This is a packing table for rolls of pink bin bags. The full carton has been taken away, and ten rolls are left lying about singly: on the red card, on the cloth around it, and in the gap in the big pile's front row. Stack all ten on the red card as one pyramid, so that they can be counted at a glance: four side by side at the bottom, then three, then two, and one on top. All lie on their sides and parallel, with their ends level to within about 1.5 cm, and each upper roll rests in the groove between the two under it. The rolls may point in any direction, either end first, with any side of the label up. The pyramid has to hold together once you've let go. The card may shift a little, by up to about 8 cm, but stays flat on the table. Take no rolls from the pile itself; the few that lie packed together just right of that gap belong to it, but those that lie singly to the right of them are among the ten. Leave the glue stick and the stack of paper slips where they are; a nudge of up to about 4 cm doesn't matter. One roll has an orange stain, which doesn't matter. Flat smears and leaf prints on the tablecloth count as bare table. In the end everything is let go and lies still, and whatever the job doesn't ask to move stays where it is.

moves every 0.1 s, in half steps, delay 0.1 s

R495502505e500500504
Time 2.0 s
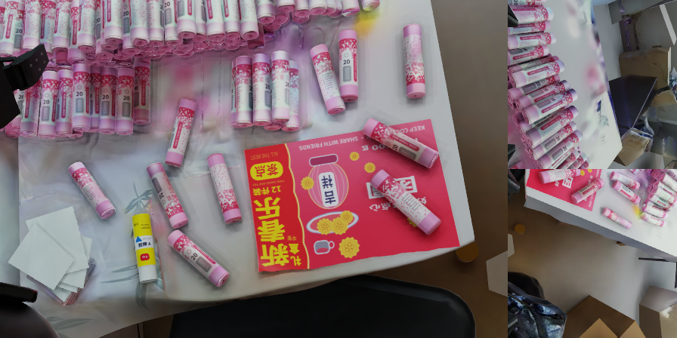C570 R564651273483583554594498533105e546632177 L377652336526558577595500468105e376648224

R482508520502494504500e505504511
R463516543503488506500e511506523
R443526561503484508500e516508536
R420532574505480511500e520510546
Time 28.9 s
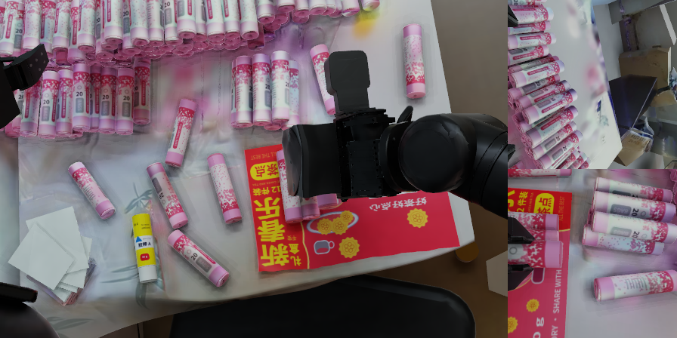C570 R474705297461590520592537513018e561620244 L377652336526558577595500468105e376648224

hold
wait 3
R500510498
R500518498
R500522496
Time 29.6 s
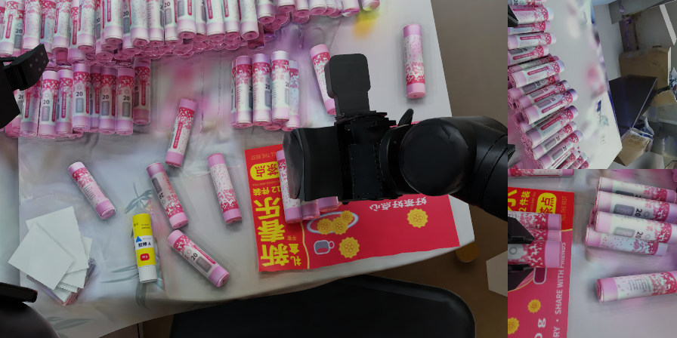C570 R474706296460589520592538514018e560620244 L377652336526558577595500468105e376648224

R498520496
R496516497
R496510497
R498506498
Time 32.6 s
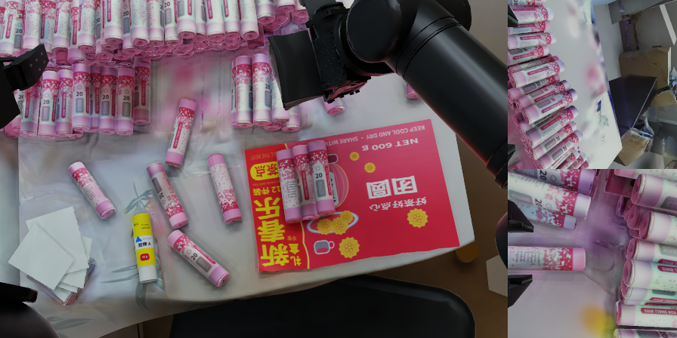C570 R476705330481596522596514524042e535625261 L377652336526558577595500468105e376648224

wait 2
R500512504
R501524508500502500500
R500520504
R498522500
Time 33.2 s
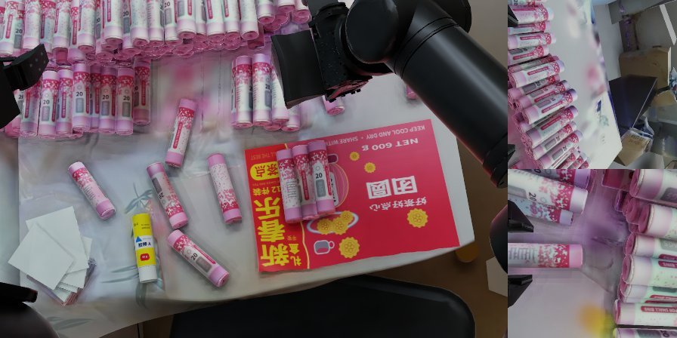C570 R477708331481596522596514523042e534625262 L377652336526558577595500468105e376648224

R498526502
R500520498
R500512498500500500495
R498512500500500500495
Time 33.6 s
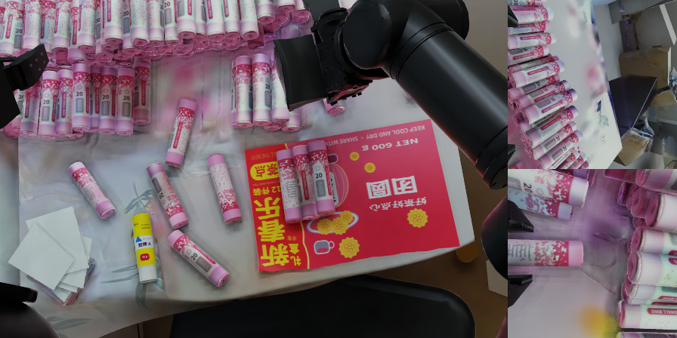C570 R477711331481596522596514523041e532625262 L377652336526558577595500468105e376648224

R500510498500500500474
R498504496500500500476
R498502498500500500485
R500502498500500500492
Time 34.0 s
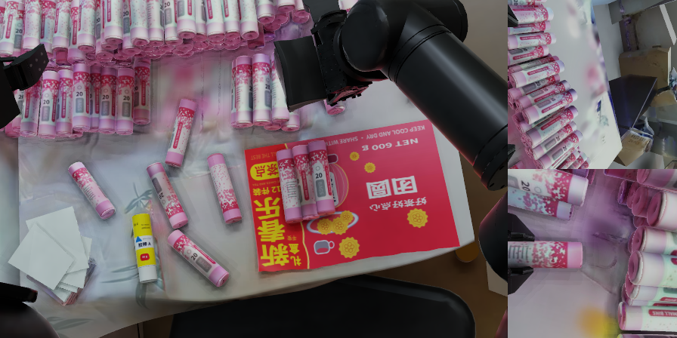C570 R476712332481596522596514523023e532625262 L377652336526558577595500468105e376648224

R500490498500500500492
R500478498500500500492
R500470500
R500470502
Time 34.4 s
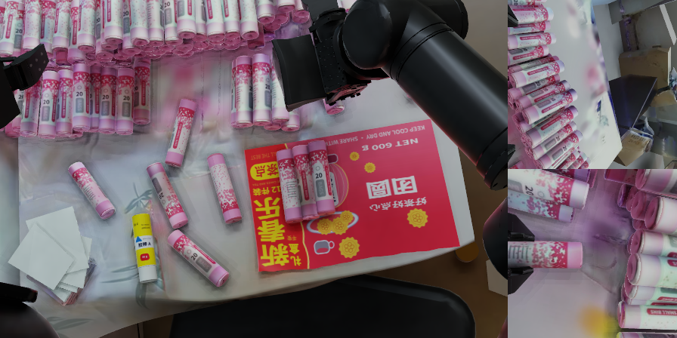C570 R476710331481596522596514523023e533625262 L377652336526558577595500468105e376648224

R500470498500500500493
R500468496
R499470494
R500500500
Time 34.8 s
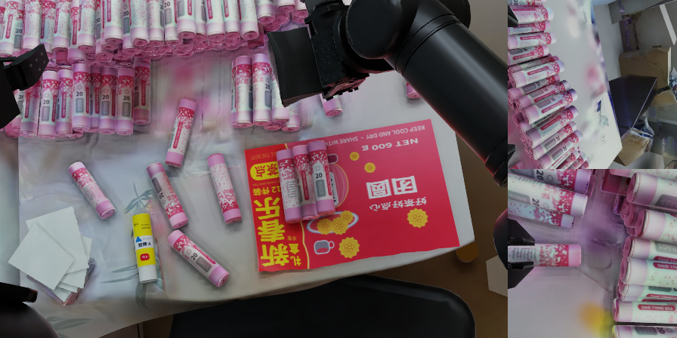C570 R476704330482596522596513523015e535624261 L377652336526558577595500468105e376648224

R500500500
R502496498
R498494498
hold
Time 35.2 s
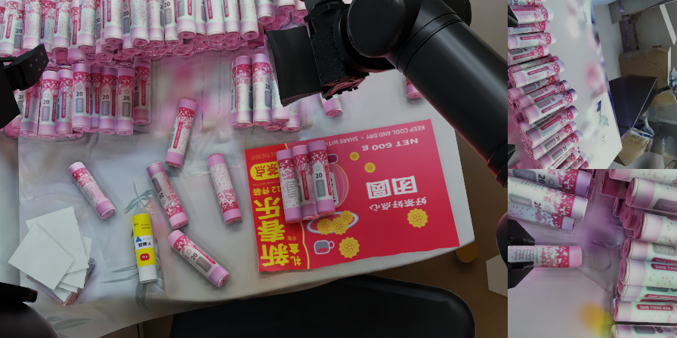C570 R476703330481596522596514523015e535624261 L377652336526558577595500468105e376648224

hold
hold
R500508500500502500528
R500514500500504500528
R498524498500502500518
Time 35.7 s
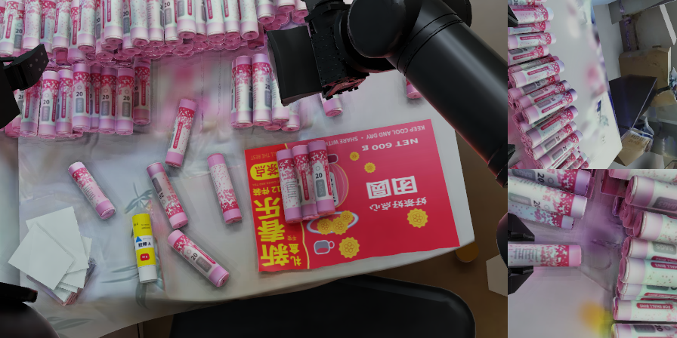C570 R476704331482596523597513522031e535625261 L377652336526558577595500468105e376648224

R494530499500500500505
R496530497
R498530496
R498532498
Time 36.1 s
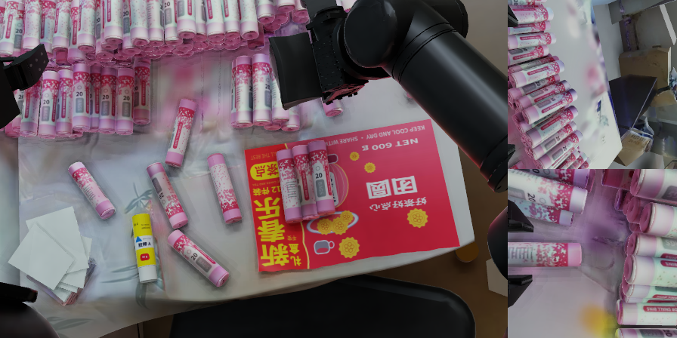C570 R476709331482596523597514521042e534626261 L377652336526558577595500468105e376648224

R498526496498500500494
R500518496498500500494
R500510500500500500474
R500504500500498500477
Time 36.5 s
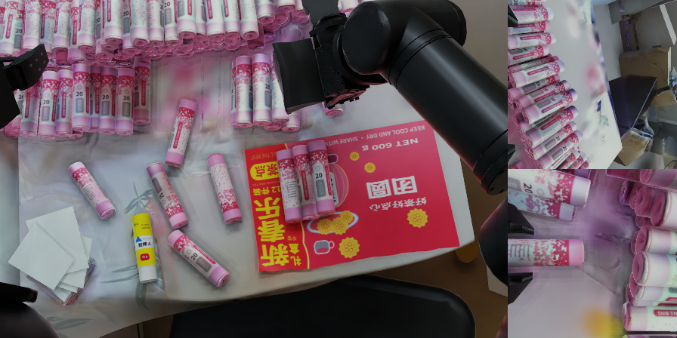C570 R476713331481596522597514521034e532626261 L377652336526558577595500468105e376648224

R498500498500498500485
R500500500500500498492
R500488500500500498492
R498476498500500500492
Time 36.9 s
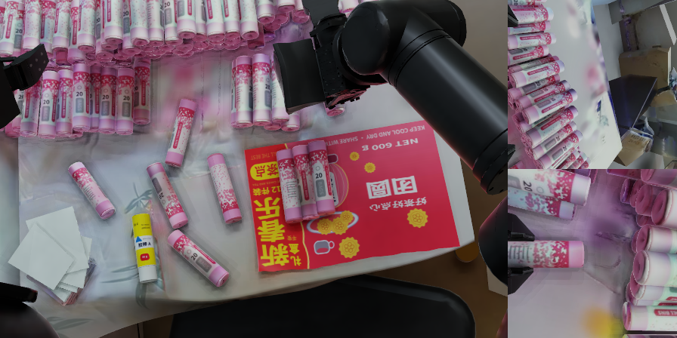C570 R476713330482596522597514521024e532626261 L377652336526558577595500468105e376648224

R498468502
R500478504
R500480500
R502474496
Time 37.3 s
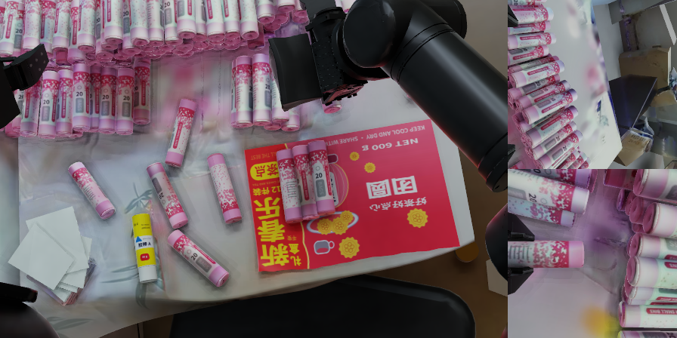C570 R476708330482596522597514521024e534626261 L377652336526558577595500468105e376648224

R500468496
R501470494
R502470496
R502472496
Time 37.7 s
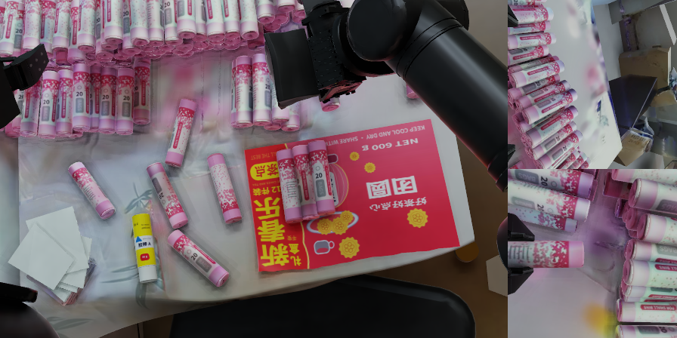C570 R476702329482596522597514521024e536625260 L377652336526558577595500468105e376648224

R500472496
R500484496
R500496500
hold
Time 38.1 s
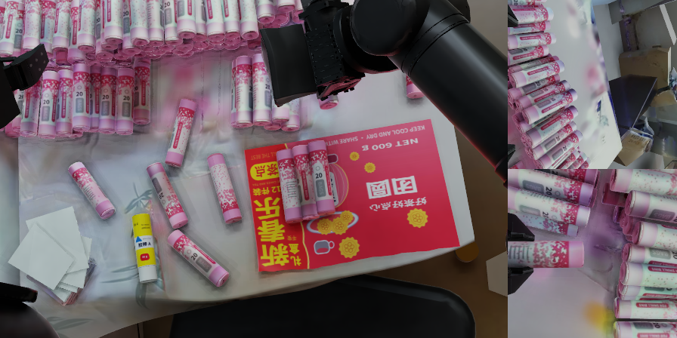C570 R476698328481596522597514521024e538625260 L377652336526558577595500468105e376648224

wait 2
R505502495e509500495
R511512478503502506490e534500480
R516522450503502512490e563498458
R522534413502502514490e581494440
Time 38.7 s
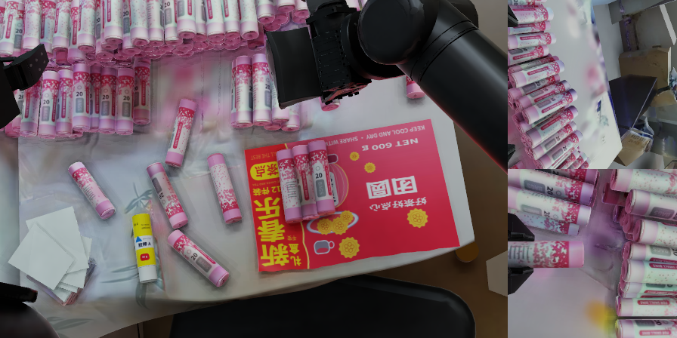C570 R477699326478595524596517520023e542624257 L377652336526558577595500468105e376648224

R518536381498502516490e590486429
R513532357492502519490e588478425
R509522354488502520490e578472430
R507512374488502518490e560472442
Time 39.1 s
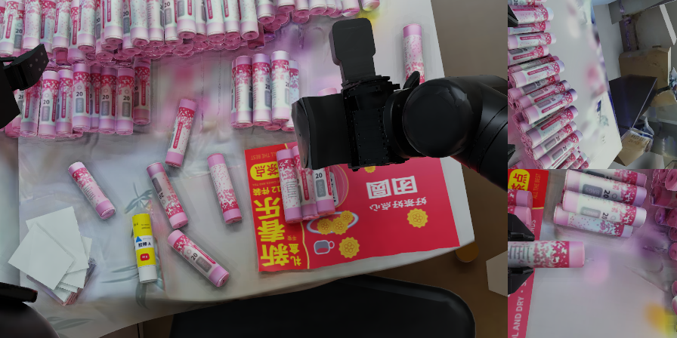C570 R480704305466591524594530517023e559621244 L377652336526558577595500468105e376648224

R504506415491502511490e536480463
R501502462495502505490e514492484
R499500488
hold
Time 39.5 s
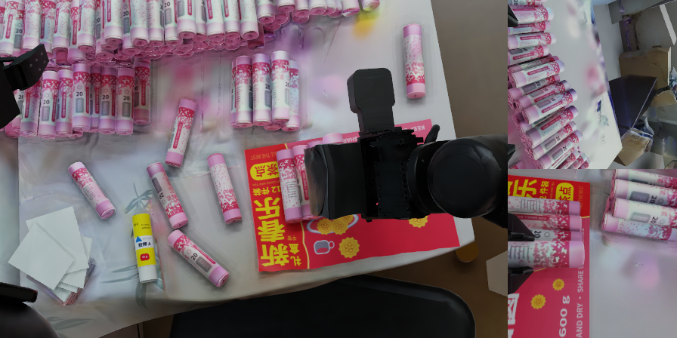C570 R481705291460590520592537514023e566618237 L377652336526558577595500468105e376648224

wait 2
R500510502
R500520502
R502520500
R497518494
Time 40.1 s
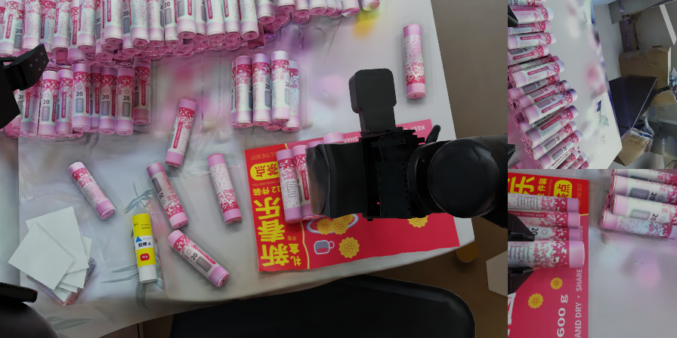C570 R481707291460589520592538513023e565619237 L377652336526558577595500468105e376648224

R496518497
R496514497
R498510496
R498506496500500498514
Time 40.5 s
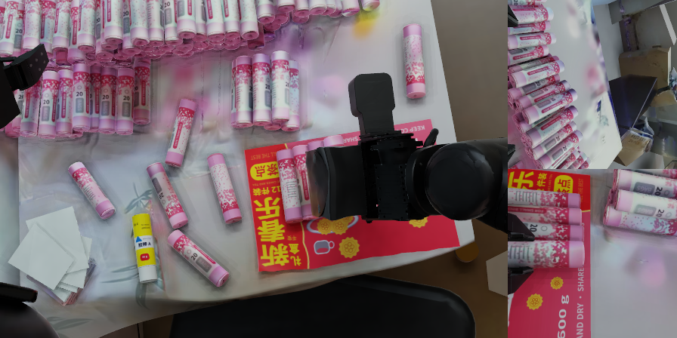C570 R480709291460589520592538513023e564620237 L377652336526558577595500468105e376648224

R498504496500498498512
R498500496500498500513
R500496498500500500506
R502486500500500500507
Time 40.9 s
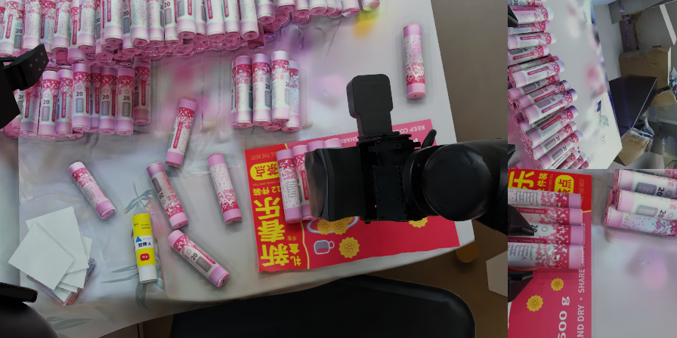C570 R480709291460590520592538514036e564620237 L377652336526558577595500468105e376648224

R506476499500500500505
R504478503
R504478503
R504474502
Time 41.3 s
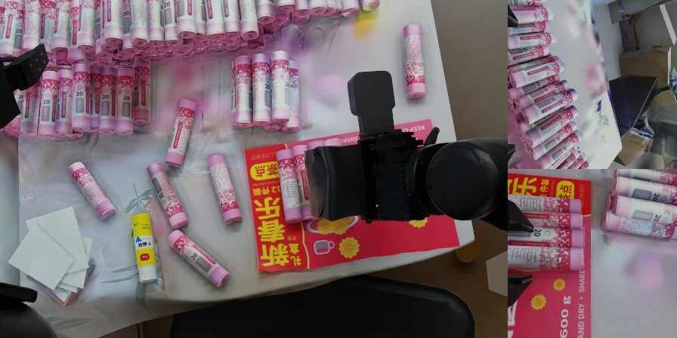C570 R481706290460590520592538513042e566618237 L377652336526558577595500468105e376648224

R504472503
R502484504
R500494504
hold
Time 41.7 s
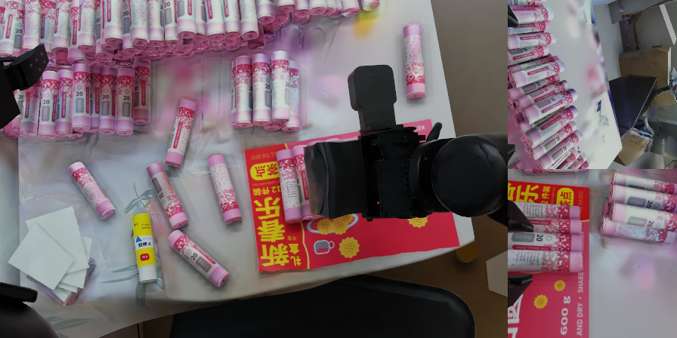C570 R481702290460589520592538514042e567617237 L377652336526558577595500468105e376648224

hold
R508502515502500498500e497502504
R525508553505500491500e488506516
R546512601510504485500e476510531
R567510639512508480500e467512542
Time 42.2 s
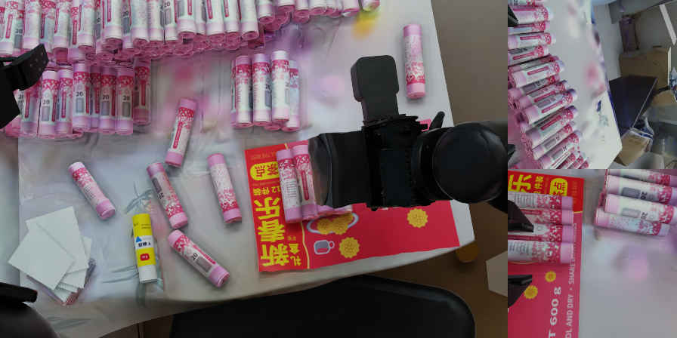C570 R484704297464591522593534514042e565617239 L377652336526558577595500468105e376648224

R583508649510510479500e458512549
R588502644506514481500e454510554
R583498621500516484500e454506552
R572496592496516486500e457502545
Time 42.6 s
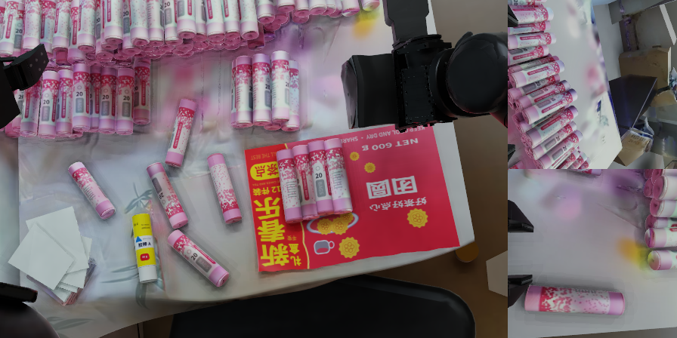C570 R501706323479594527598519509042e557620248 L377652336526558577595500468105e376648224

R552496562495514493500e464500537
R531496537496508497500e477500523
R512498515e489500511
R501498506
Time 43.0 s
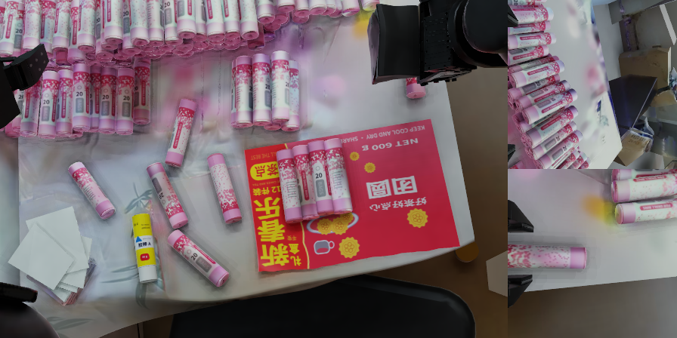C570 R510706334486596526599514502042e551620255 L377652336526558577595500468105e376648224

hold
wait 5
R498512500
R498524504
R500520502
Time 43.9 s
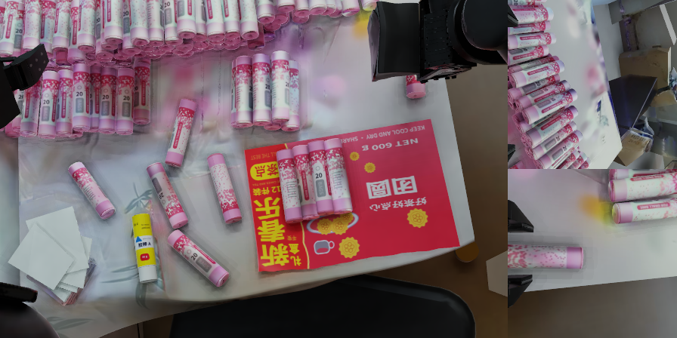C570 R510707335486596526599514502042e550620255 L377652336526558577595500468105e376648224

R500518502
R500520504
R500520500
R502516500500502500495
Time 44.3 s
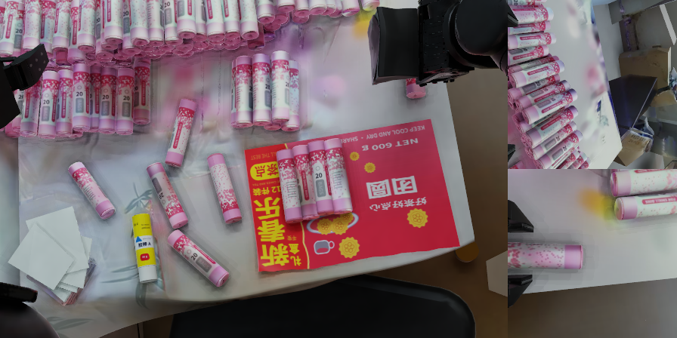C570 R510711335486596526599514502042e548621256 L377652336526558577595500468105e376648224

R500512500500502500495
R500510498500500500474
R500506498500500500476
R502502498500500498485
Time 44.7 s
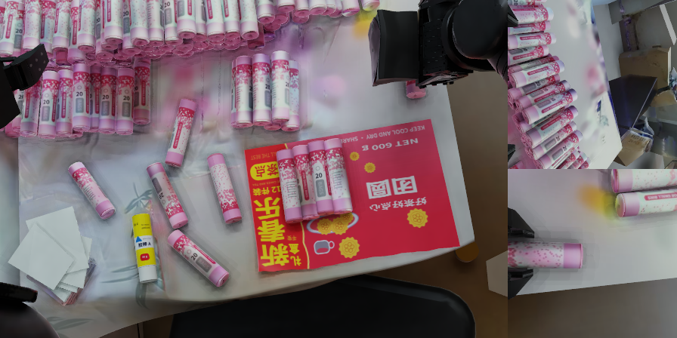C570 R510713336486596526599514501027e547622256 L377652336526558577595500468105e376648224

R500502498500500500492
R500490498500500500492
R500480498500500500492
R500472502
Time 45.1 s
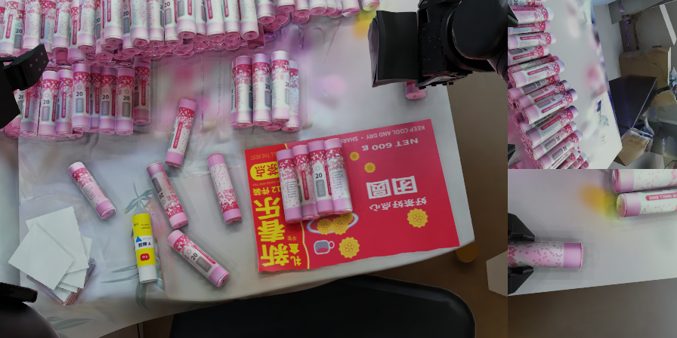C570 R510712335486596526599514501023e548621256 L377652336526558577595500468105e376648224

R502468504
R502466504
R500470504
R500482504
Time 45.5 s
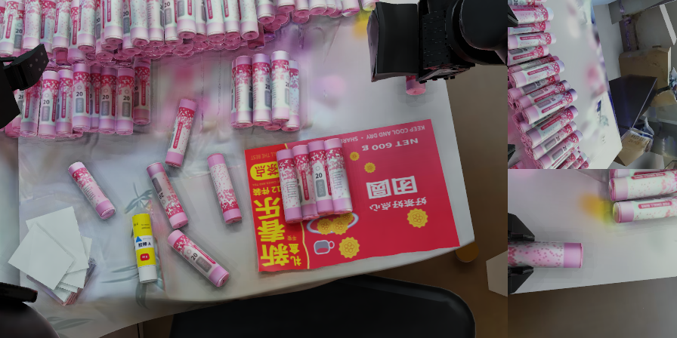C570 R510706335486596525599514501023e550620256 L377652336526558577595500468105e376648224

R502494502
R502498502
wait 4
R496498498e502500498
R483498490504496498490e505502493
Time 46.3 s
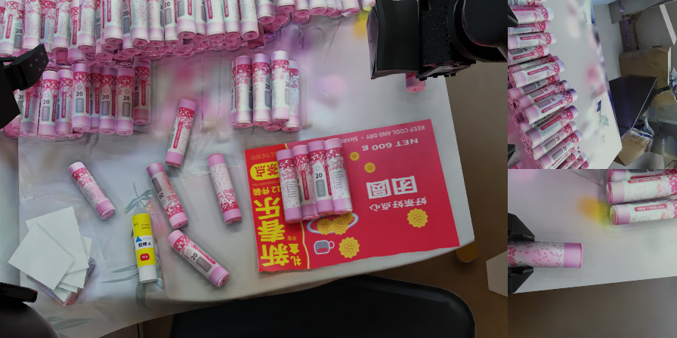C570 R510705335486596526599514501023e551620255 L377652336526558577595500468105e376648224

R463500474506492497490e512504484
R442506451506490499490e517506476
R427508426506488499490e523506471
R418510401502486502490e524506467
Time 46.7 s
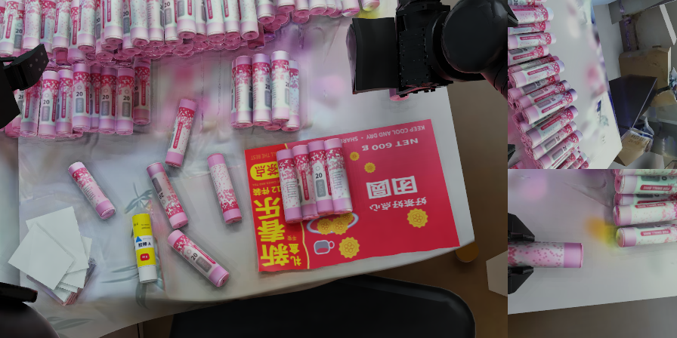C570 R502704330486594530599513506023e553620252 L377652336526558577595500468105e376648224

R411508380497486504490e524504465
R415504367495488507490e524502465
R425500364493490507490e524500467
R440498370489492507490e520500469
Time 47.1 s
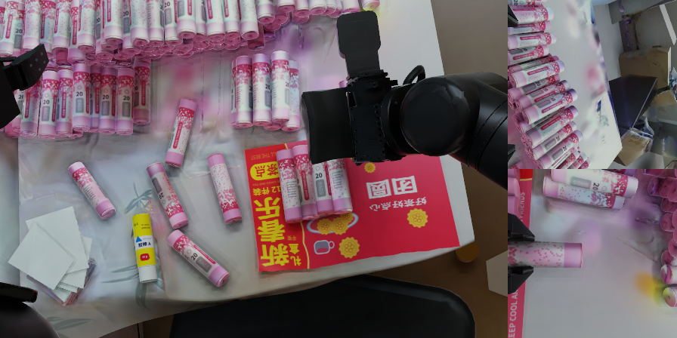C570 R485704308481594529598516513023e558621246 L377652336526558577595500468105e376648224

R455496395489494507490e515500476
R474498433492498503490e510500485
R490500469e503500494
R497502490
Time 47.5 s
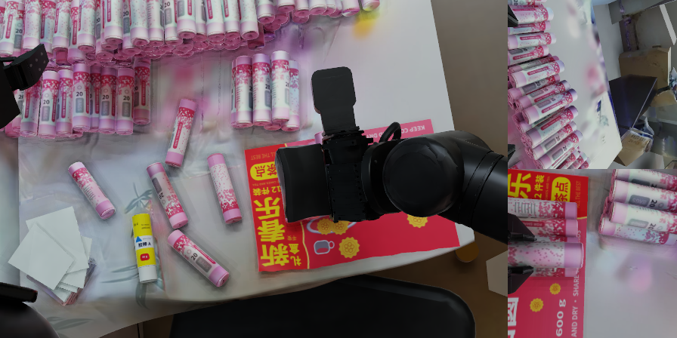C570 R477703291477595523597520514023e561621241 L377652336526558577595500468105e376648224

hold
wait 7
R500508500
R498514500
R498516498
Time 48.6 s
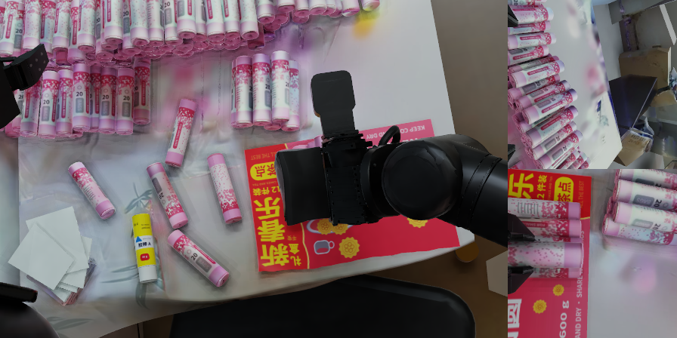C570 R477704290477595522597520514023e561621241 L377652336526558577595500468105e376648224

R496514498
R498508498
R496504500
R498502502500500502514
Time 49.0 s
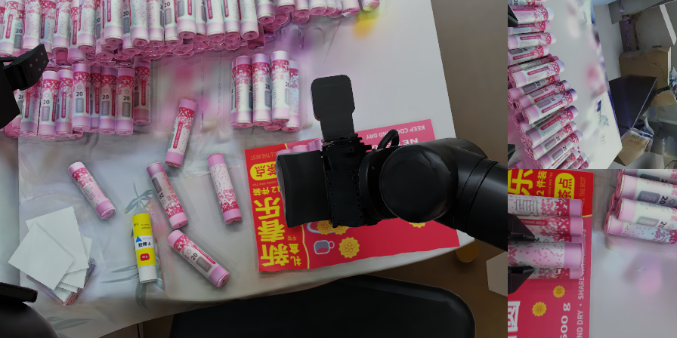C570 R477706290477595522597520514023e560622241 L377652336526558577595500468105e376648224

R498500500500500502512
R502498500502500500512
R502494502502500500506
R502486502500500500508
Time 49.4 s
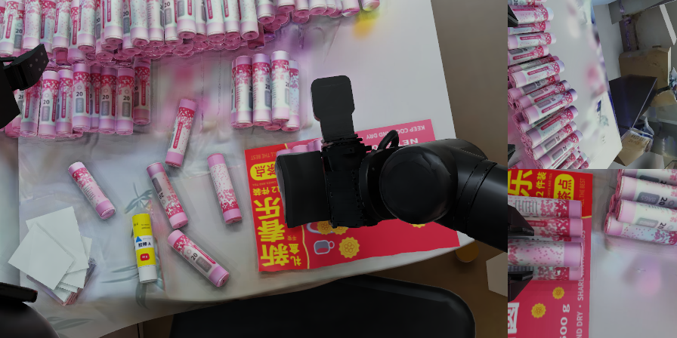C570 R476706290477595523597520514036e560622241 L377652336526558577595500468105e376648224

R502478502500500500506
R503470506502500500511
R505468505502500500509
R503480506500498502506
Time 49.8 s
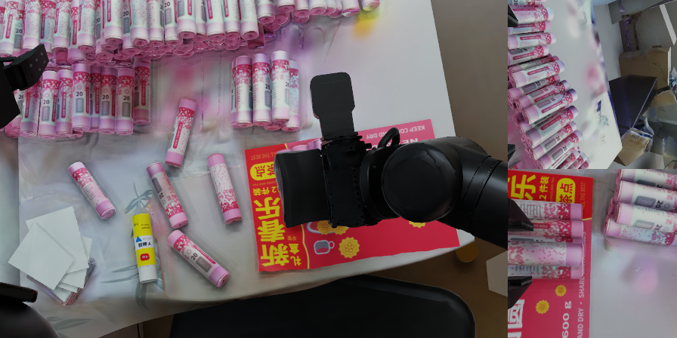C570 R477702289477595522597520514047e561621241 L377652336526558577595500468105e376648224

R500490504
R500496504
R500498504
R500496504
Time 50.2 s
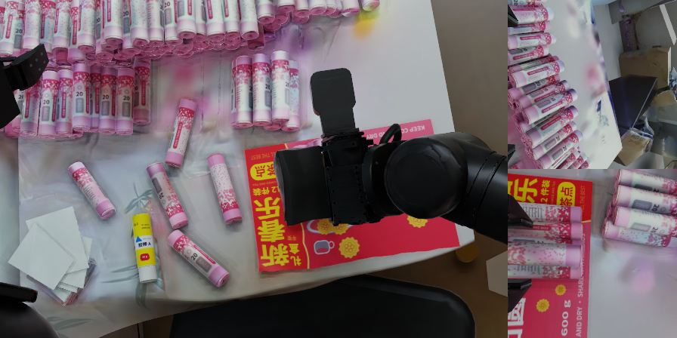C570 R477701290477595522597520515050e562620241 L377652336526558577595500468105e376648224

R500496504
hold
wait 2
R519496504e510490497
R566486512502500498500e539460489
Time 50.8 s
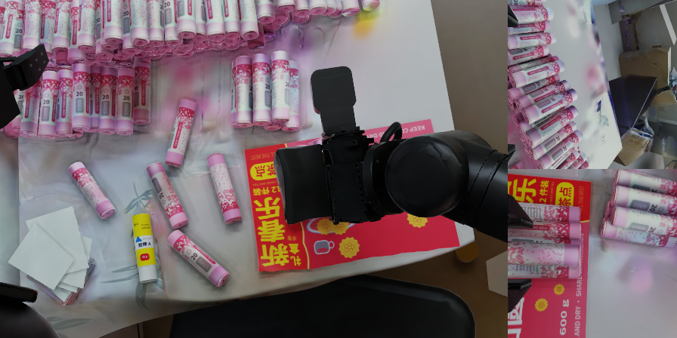C570 R478700290476595522597521515050e563618241 L377652336526558577595500468105e376648224

R621468522e566422476
R657450519e580396460
R660438511e574388447
R635440500e556402447
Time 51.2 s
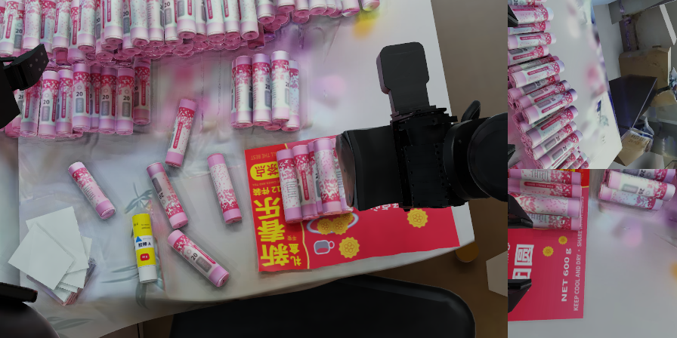C570 R502693293476594522597521515050e574605235 L377652336526558577595500468105e376648224

R586458496500502498500e532436462
R536482496e512474482
R508498497
R498500498
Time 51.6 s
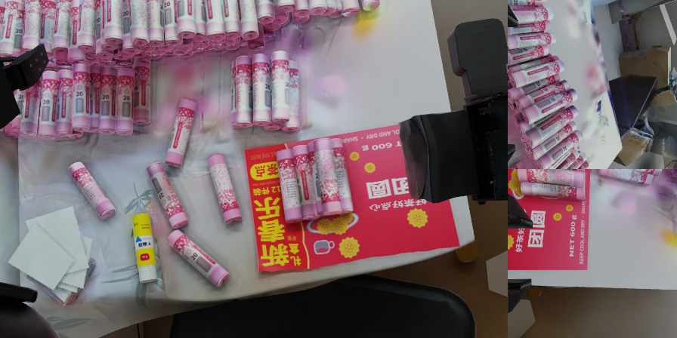C570 R516686293477595523597520514050e581593229 L377652336526558577595500468105e376648224

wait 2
L502502500e500500500
L506506503e500500498
L515512504500502502500e501500494
L525518505500504504500e503502490
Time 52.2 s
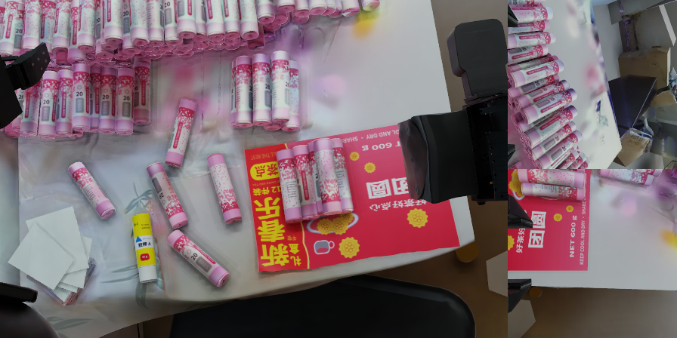C570 R516686292477595523597520514050e581593229 L378653336526558577595500468105e376648223

L533524506503504506500e502502486
L541528507502504504500e502502482
L547534506502504504500e504502481
L553534506504502503500e504502479
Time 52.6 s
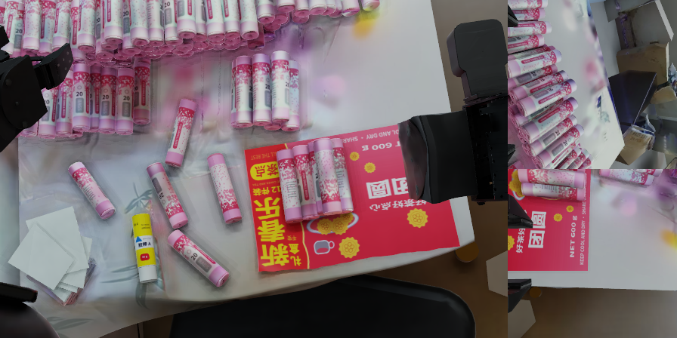C570 R516686292477595523597520514050e581593229 L384657338525557578594505467105e376648221

L563538502504502500500e505502477
L568538498504502498500e505502475
L570540494504498498500e505502473
L573540489503496496500e505502473
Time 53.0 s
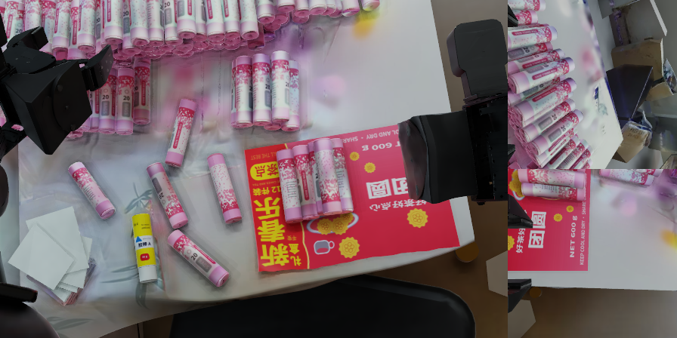C570 R516686292477595523597520514050e581593229 L397663339525554581594506467105e377649216

L574542481501496492500e505500471
L574542475499492490500e505500471
L569544468497488488500e504500469
L566546460494486487500e506498467
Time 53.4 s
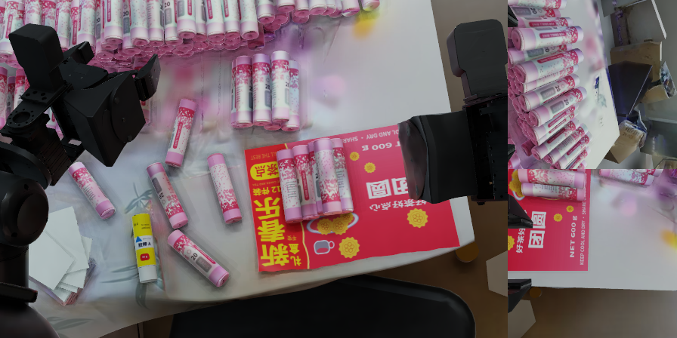C570 R516686292477595523597520514050e581593229 L411671336522551583596501474105e378649211

L559550453492484487500e506498467
L556550445488482487500e504498467
L551554437484480486500e504496469
L544554432480480486500e504496469
